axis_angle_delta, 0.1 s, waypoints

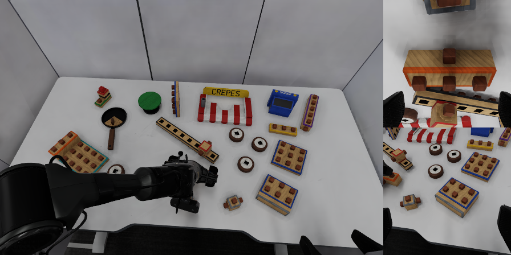R 103 -263 227, 82 21 -53, 19 -98 -10, 99. L 297 5 67, 50 -11 -86, 21 98 -1, 88. Camera 20 -8 695, 56 4 -83, 7 -100 0

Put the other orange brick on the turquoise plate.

right position: 0.0 0.0 0.0
left position: 0.8 -0.5 -2.0; rotation: 0.75 0.66 -0.07 0.4; gripper: 8.9
